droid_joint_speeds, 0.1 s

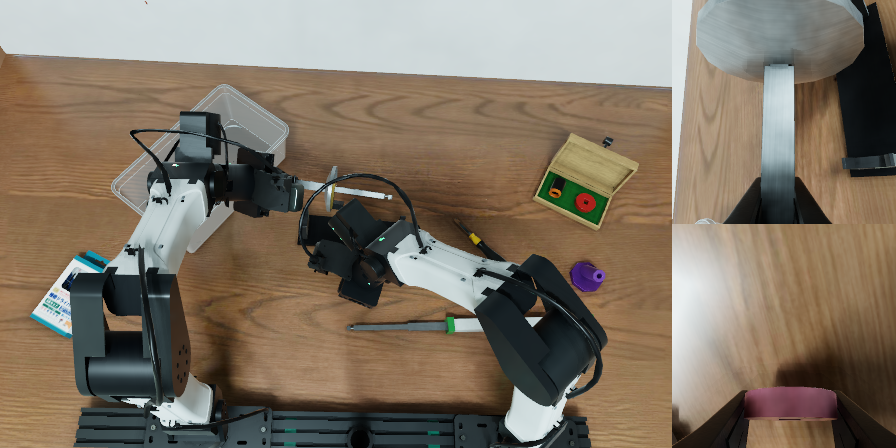R joints 44 110 65 -34 -8 -30, 256 21 31, 6 23 -97, 96 -27 -1, 38. L joints 0 97 65 -29 45 98, 387 138 173, 37 -70 -61, -81 8 -58, 14. Camera -23 57 933, 41 0 -91, 4 -100 2

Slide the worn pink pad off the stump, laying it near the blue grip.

[0.00, 0.07, -0.07, 0.11, 0.00, 0.00, 0.73, -0.01, 0.16, 0.32, -0.46, -0.06, 0.02, 1.00]
